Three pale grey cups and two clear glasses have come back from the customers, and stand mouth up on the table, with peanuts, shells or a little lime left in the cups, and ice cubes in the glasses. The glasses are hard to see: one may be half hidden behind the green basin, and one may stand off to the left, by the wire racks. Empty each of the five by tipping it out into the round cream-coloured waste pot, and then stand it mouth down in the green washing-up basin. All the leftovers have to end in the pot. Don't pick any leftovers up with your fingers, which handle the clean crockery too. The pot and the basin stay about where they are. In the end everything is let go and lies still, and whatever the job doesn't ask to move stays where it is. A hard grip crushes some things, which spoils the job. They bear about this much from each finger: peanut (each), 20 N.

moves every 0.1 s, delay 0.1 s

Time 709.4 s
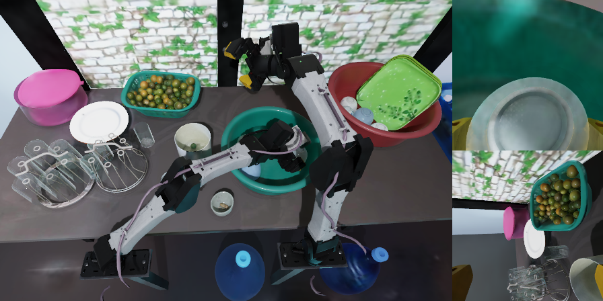C557 R505626413426542552546588493094 L566695379575559529537499407077

L493532499498498505490
L493530499498498505490
L495527500499498504490
L495528500499498503490
L494530499498498504490
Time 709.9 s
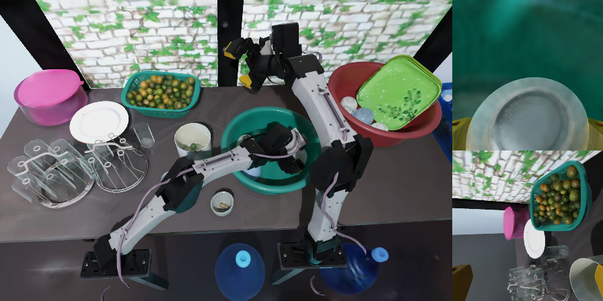C557 R505626413426542552546588493094 L566699380576558530537499407077

L493531499498498505490
L493529499498498505490
L494527499499499504490
L494526499499499504490
L494524499498499504490
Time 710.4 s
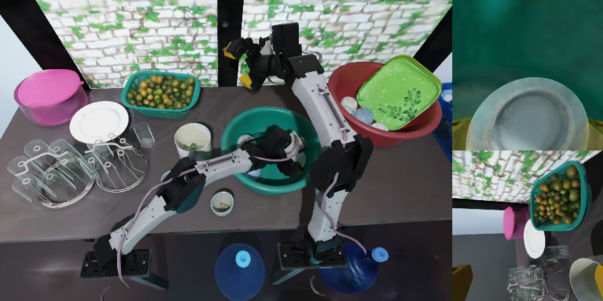C557 R505626413426542552546589493094 L566704380576558530537499407077

L493522499498498504490
L493519499499498504490
L493517499499498504490
L494515499499499504490
L494514499499499503490
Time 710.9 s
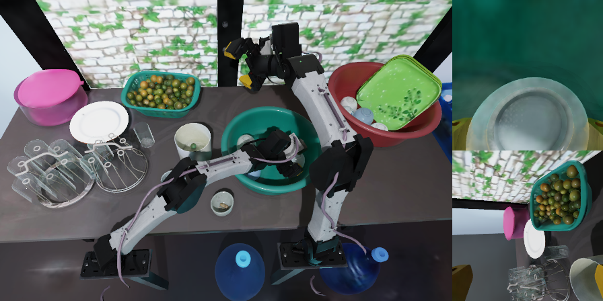C557 R505626413426542552546589493094 L566706379575559530537499407077

L495512499499499503490
L496508500
L498504500
L498503500
L498503500
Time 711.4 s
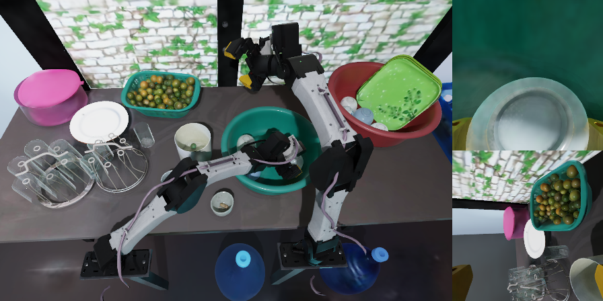C557 R505626413426542552546589493094 L565709379574560530538499407077

L498503500
L498503500
L498503500
L498503500
L498503500
L498503500
L498502500
L498502500
L498502500
L498503500499500501517
L498502500499500501517
L499502500500500500515
L504491504502500497500
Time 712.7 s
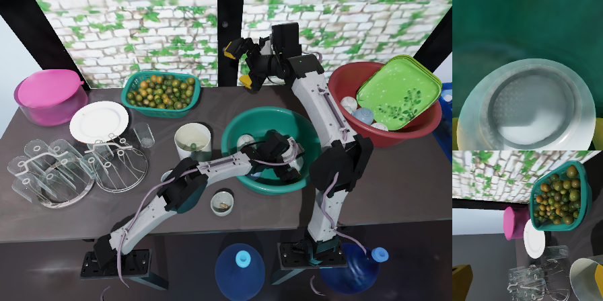C557 R505626413426542552546589493094 L563712378572564529538499408092

L505489504502500496500
L504489503502500497500
L507465504504500494500
L509442506506500491500
L508422506506500491500
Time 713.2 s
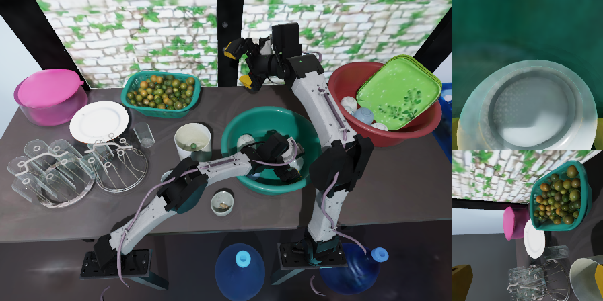C557 R505626413426542552546589493094 L564711379572562529538499408093

L507426505506500492500
L506416504506500491500
L503417502505500492500
L501417501505500493500
L492421497505499493500
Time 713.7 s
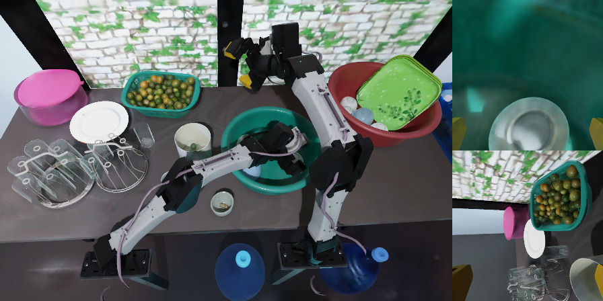C557 R505626413426542552546589493094 L565696379573561530538500408093

L484426493505498493500
L471439487503497495500
L465451485503496496500
L471466488502496498500
L469475488501496499500
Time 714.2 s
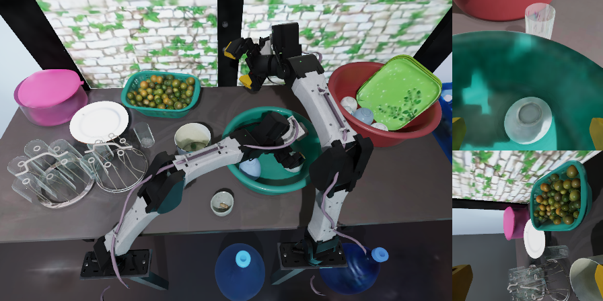C557 R505626413426542552546589493094 L557678375575557534540501408093

L465480487501495500500
L464481486500495500500
L463475487501494498500
L460474486502494497500
L457478486502493498500
